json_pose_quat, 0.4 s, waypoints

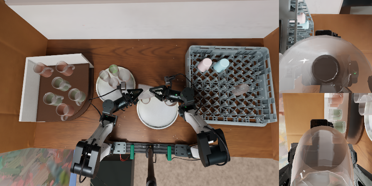R 321 -4 232, 17 99 -3, -2 -3 -100, 63. L 313 57 232, 49 -87 -1, 1 -1 100, 93. Camera 146 7 1042, 20 7 -98, 3 -100 -6
{"right": {"position": [0.321, -0.004, 0.232], "rotation": [0.694, -0.715, 0.064, -0.055], "gripper": 0.063}, "left": {"position": [0.313, 0.057, 0.232], "rotation": [0.681, 0.686, 0.182, 0.177], "gripper": 0.093}}

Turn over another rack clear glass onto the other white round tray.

{"right": {"position": [0.320, -0.004, 0.234], "rotation": [0.694, -0.715, 0.062, -0.059], "gripper": 0.053}, "left": {"position": [0.316, 0.059, 0.232], "rotation": [0.683, 0.682, 0.189, 0.181], "gripper": 0.072}}
